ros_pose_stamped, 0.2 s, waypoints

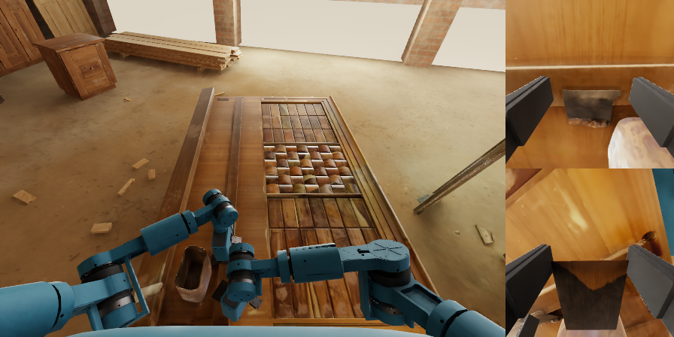R 319 26 98, -2 0 -100, -87 50 2, 61. L 501 89 72, 0 -8 -100, -100 2 0, 68. Base. Camera 60 1 891, 74 0 -68, 0 -100 1
right_pose: {position: {x: 0.3194, y: 0.0260, z: 0.0984}, orientation: {x: 0.499, y: -0.866, z: -0.006, w: 0.006}}
right_gripper: {position: 0.0610}
left_pose: {position: {x: 0.5008, y: 0.0886, z: 0.0720}, orientation: {x: 0.699, y: -0.714, z: 0.028, w: 0.029}}
left_gripper: {position: 0.0680}
base: {forward: 0.0000, left: 0.0000, turn_left: 0.000}

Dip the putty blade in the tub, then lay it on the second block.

right_pose: {position: {x: 0.3194, y: 0.0260, z: 0.0983}, orientation: {x: 0.499, y: -0.866, z: -0.006, w: 0.006}}
right_gripper: {position: 0.0494}
left_pose: {position: {x: 0.5004, y: 0.0900, z: 0.0709}, orientation: {x: 0.699, y: -0.714, z: 0.030, w: 0.030}}
left_gripper: {position: 0.0685}
